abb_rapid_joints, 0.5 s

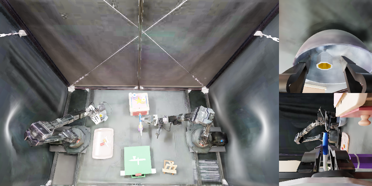R joints -27 16 52 -31 -72 -80, 115 -21 142, -3 100 1, 1 1 -100, 13. L joints 54 -20 66 -22 23 39, 175 303 36, 22 -34 -91, 83 56 0, 53. Camera -204 20 1248, 43 -2 -90, 0 -100 2
T_ROB_R: MoveAbsJ [-27.2,16.3,51.5,-30.9,-71.9,-80.4], vmax, fine, tool0;
T_ROB_R: g_MoveTo 12.5;
T_ROB_L: MoveAbsJ [54.3,-20.3,66.1,-22.5,23.2,38.6], vmax, fine, tool0;
T_ROB_L: g_MoveTo 52.7;

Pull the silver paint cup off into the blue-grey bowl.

T_ROB_R: g_MoveTo 0.0;
T_ROB_L: MoveAbsJ [52.7,-26.3,63.3,-15.6,30.8,30.6], vmax, fine, tool0;
T_ROB_L: g_MoveTo 54.4;
